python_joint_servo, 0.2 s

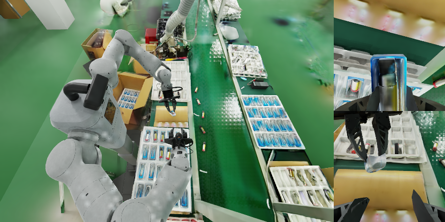R joints 20 -52 -59 -105 80 -27 24, 363 33 191, 1 92 -40, 100 -1 2, 44. L joints 12 -4 15 -116 131 -14 37, 335 181 131, 20 -65 -73, 95 32 -2, 25. Camera 307 -283 917, -1 52 -86, 100 0 -1
right.servo_j([0.344, -0.900, -1.022, -1.825, 1.390, -0.480, 0.424])
right.gripper.move(0.044)
left.servo_j([0.215, -0.062, 0.263, -2.024, 2.281, -0.250, 0.640])
left.gripper.move(0.025)

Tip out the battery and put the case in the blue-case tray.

right.servo_j([0.061, -0.983, -0.915, -1.652, 1.403, -0.739, 0.419])
left.servo_j([0.218, -0.186, 0.260, -1.778, 2.269, 0.060, 0.876])
left.gripper.move(0.014)
